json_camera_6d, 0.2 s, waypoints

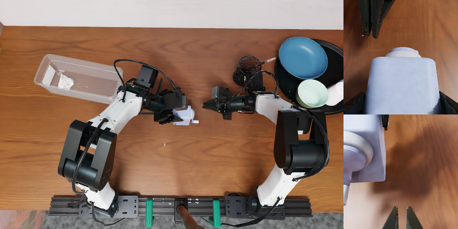R 130 -32 886, -89 3 46, 13 -94 32, 6. L 28 -8 842, 75 25 61, -3 94 -35, 57. Camera 895, 1 -33 -94
{"right": {"position": [0.130, -0.032, 0.886], "rotation": [-0.444, -0.340, -0.829, 0.128, -0.940, 0.317], "gripper": 0.006}, "left": {"position": [0.028, -0.008, 0.842], "rotation": [0.662, -0.247, -0.708, -0.026, 0.936, -0.351], "gripper": 0.057}}

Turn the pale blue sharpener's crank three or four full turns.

{"right": {"position": [0.113, -0.040, 0.884], "rotation": [-0.397, -0.380, -0.835, 0.120, -0.924, 0.364], "gripper": 0.005}, "left": {"position": [0.028, -0.008, 0.842], "rotation": [0.662, -0.247, -0.708, -0.026, 0.936, -0.351], "gripper": 0.016}}
